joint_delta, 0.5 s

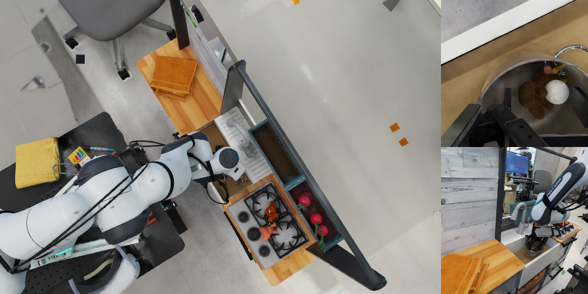R joints -6 73 0 -84 5 153 12, 612 -56 -49, -8 6 -99, 39 92 3, 62. Camera 563 -121 1308, 7 9 -99, 87 -49 1

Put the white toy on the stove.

R499535502540500506497501
